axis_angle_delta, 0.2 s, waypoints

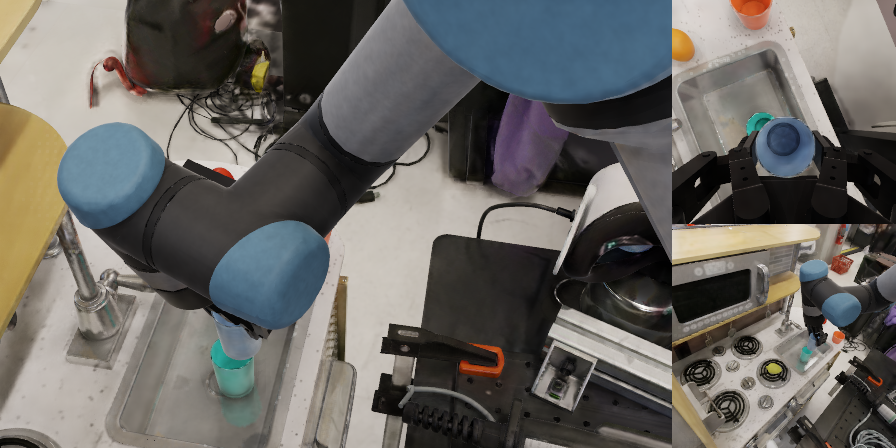R 532 -149 110, -15 -28 -95, -94 34 5, 45. Camera 328 301 801, 14 -64 -75, -98 -22 0

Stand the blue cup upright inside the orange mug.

position: -0.5 -6.3 0.7; rotation: -0.57 -0.82 -0.01 0.4; gripper: 0.5
